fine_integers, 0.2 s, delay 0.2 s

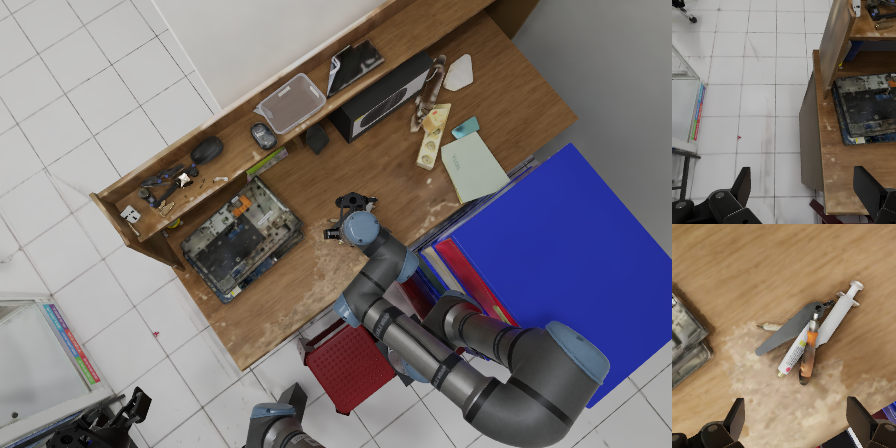R 399 -319 147, 11 0 -99, -54 -84 -6, 88. L 374 319 420, 48 -3 -88, -1 -100 3, 87. Camera 291 -187 1345, 13 -10 -99, -60 -80 0
39942,-31889,14697,-29804,8870,-1581,8760,37407,31899,42003,30126,-48,7684,8733

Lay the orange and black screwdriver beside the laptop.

37423,-32193,7954,-29302,11293,40,8760,37407,31899,42003,30126,-48,7683,8733
